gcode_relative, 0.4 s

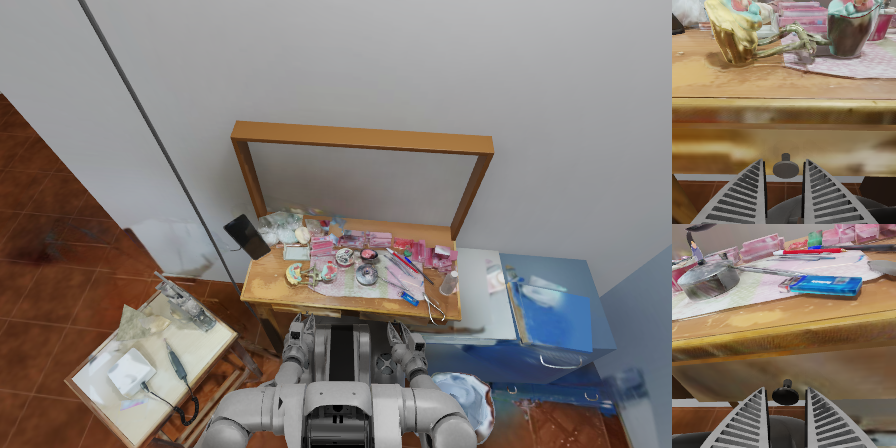R 356 -198 -61, 84 18 -51, 5 -97 -25, 35. L 391 136 -61, 84 -8 -53, -10 -100 0, 35. Camera -130 -16 1334, 56 2 -83, 1 -100 -2

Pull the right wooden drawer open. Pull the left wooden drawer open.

T1 G91 G1 X-31.1 Y3.5 Z-0.9 A0.0 B0.0 C-0.1 S17.0
T2 G91 G1 X-33.7 Y3.0 Z-0.3 A-0.1 B-0.2 C-0.2 S17.6
